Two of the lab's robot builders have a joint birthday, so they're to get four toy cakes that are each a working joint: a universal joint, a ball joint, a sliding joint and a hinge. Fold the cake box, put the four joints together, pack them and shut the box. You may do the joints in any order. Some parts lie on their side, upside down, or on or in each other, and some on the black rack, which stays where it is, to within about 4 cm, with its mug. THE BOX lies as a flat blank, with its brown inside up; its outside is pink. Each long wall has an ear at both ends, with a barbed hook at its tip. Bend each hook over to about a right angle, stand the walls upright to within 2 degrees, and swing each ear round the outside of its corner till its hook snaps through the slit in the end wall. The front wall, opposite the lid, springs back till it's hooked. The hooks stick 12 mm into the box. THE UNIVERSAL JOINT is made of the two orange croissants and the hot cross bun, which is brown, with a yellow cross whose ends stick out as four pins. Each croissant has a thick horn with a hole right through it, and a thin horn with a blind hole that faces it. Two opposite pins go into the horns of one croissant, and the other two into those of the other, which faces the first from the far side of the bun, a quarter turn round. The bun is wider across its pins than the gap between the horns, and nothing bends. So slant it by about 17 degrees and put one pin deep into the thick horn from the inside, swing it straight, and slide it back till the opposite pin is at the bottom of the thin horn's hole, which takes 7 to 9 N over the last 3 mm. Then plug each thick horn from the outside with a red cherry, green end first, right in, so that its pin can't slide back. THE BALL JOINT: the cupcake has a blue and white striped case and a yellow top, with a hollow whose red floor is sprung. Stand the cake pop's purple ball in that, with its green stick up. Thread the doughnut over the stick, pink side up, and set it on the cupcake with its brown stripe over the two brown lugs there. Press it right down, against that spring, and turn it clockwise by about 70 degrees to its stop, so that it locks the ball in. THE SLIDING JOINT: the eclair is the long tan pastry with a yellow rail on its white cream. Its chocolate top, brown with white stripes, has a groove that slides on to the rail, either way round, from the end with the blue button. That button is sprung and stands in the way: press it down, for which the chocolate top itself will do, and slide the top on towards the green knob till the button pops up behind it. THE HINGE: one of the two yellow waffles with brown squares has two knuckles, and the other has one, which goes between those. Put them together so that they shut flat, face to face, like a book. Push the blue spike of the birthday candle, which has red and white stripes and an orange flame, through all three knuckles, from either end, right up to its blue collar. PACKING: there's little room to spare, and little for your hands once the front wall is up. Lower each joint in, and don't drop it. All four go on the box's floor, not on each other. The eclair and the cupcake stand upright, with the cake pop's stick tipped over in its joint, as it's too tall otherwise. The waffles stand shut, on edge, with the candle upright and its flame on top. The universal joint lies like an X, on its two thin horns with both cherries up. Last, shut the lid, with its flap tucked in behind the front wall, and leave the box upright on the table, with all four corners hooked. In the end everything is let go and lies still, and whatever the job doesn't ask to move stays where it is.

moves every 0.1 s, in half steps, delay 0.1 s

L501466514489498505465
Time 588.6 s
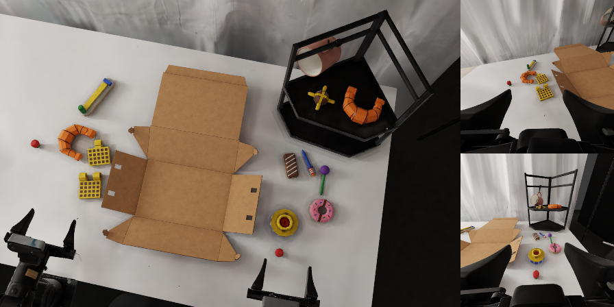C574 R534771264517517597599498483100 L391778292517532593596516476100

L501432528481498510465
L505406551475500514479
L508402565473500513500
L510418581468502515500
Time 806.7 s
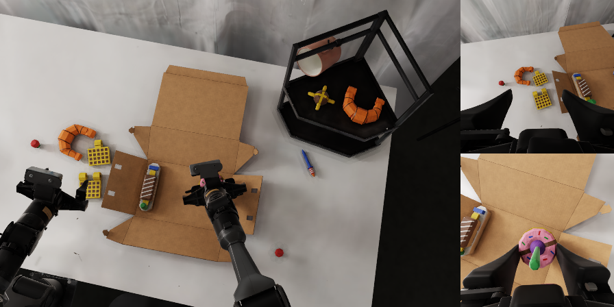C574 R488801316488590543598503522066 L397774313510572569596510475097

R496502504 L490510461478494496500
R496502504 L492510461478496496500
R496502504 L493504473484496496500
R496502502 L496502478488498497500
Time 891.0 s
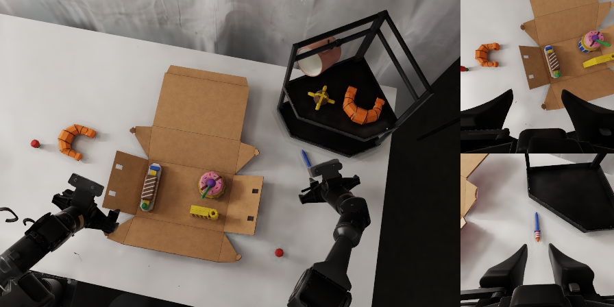C574 R561805323481582554594500533041 L418779299517590540590502456095

R500496504 L479494488507508491500
R500496504 L483494488507508493500
R500496504 L487494491507506493500
R500496504 L489492493507506493500
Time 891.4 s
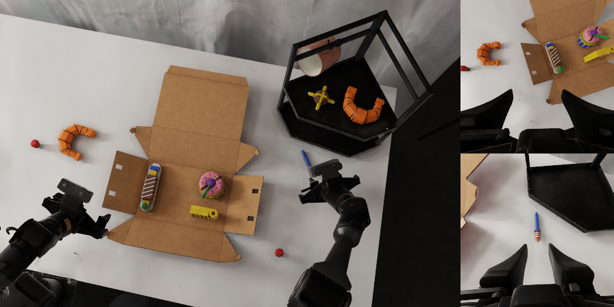C574 R561805323481582554594500533041 L413779296521589541588501452095

R500498504 L491492493507504493500
L491492493507504493500
L490494495505504494500
L496494498505504494500
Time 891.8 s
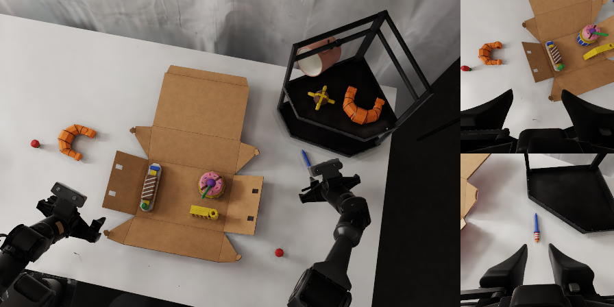C574 R561804323481582555594500533041 L411779295523588542587501451095

L502494500505504494500
L504494500
L504492500
L506492503
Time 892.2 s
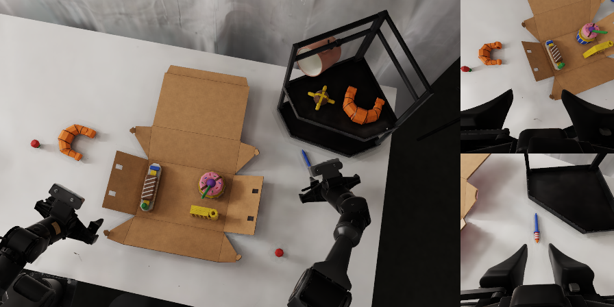C574 R561804323481582555594500533041 L410779294524587542586501449095

L506492503
L506492503
L506492503
L506492503
L506492503
L506492503
L504494502
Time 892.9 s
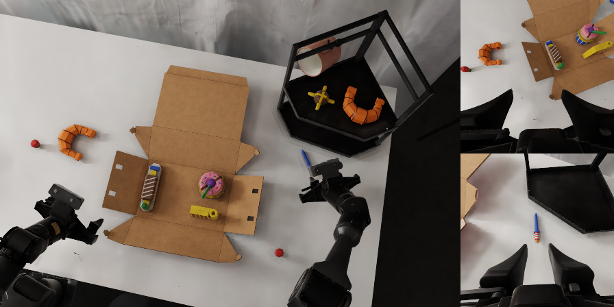C574 R561804323481582555594500533041 L410779294525587542586500449095

L504496502
hold
hold
hold
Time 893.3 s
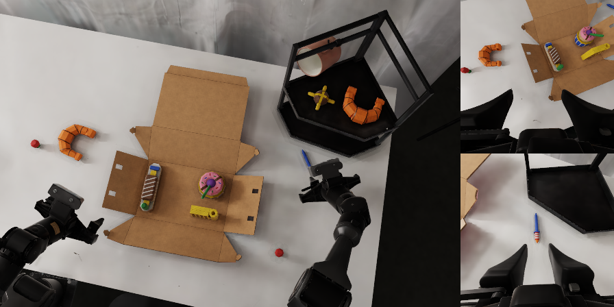C574 R561804323481582555594500533041 L411779295526586543586500449095

hold
R495514512
R490526521500498502500
R490532525
R494528522
R496522518
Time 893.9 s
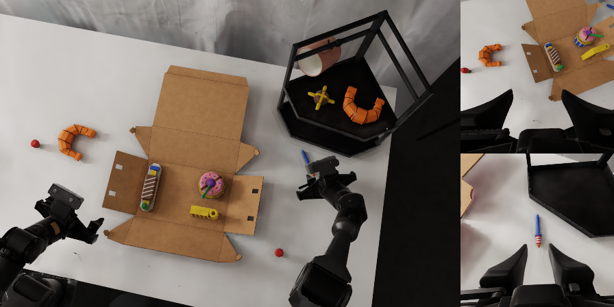C574 R559809327479582554594501534041 L411779295526586543586500449095

R498518516
R499514514
R499514512
R499514510
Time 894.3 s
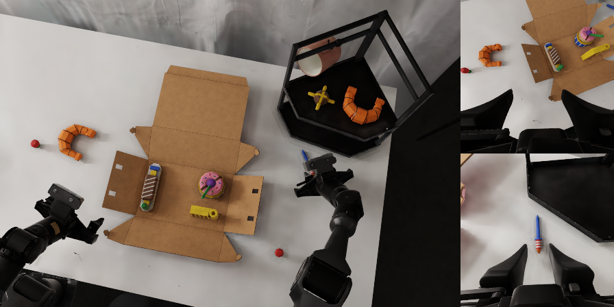C574 R559812329479582554594501534041 L411779295526586543586500449095

R499514510
R499512510
R499506506
hold
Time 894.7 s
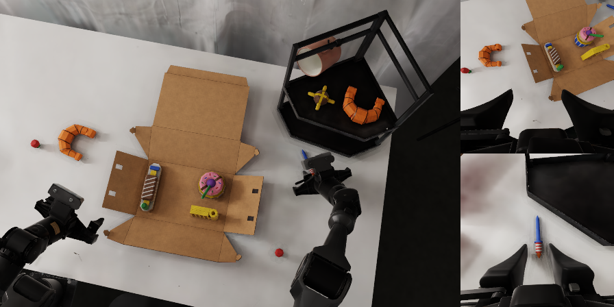C574 R558814330479582554594501534041 L411779295526586543586500449095

hold
hold
R502498500500500498460
R502498500500500498460
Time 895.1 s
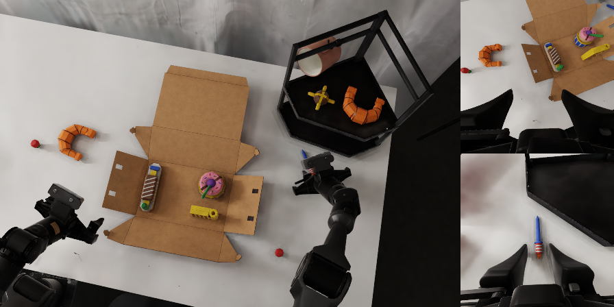C574 R558814330480582554594501534025 L411779295526586543586500449095

R502500500500500500475
R500500500500500500491
R500500500500500500491
R500500500500500500491
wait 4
R500470500
R500442498
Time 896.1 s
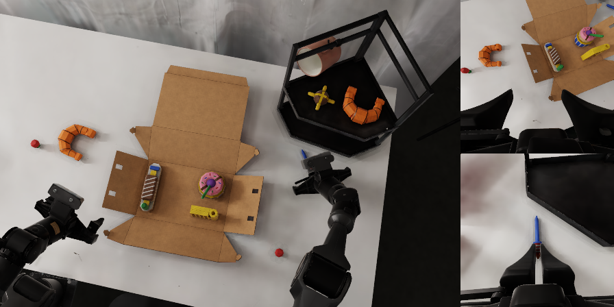C574 R559814331480582554594500534010 L411779295526586543586500449095

R493412511505494492491
R480392522512484485491
R457400526512474479491
R438414522510466477491
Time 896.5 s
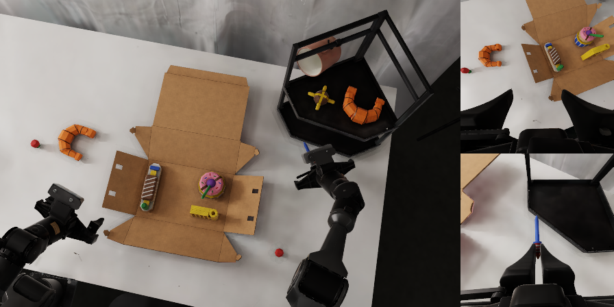C574 R557799335483580558591491540010 L411779295526586543586500449095

R424430513506462476491
R421440506503460474491
R421444502503460472491
R422446498501460472491
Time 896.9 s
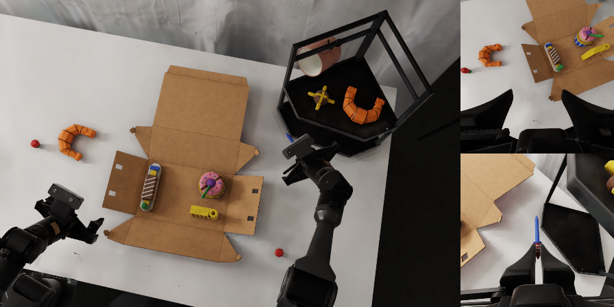C574 R544790338481580556578477559010 L411779295526586543586500449095

R424448495501462472491
R426450493503464470491
R429452489503464470491
R429452487503464468491
